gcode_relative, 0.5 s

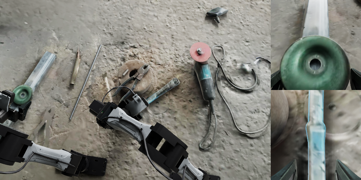R 250 42 21, 45 -42 -79, -69 -72 -1, 50. L 217 536 44, 79 -22 -57, -26 -97 1, 89. Camera 47 17 1049, 27 4 -96, 15 -99 0

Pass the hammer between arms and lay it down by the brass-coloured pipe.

T1 G91 G1 X0.2 Y0.1 Z-3.0 A-0.6 B0.1 C0.0 S7.9
T2 G91 G1 X-0.7 Y-0.1 Z-0.4 A0.0 B0.0 C0.0 S83.0
